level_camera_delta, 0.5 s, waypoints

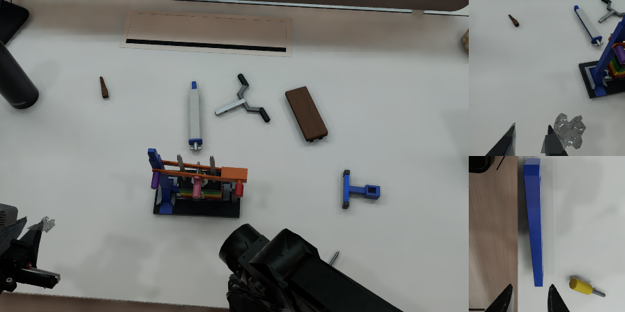R 110 713 73, 27 96 1, -5 1 100, 26. L -279 556 151, 18 58 80, 97 0 -22, 22. Camera 765, 0 91 42, 100 0 0

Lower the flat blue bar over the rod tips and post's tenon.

R507537503501500501501 L500500500500500500501
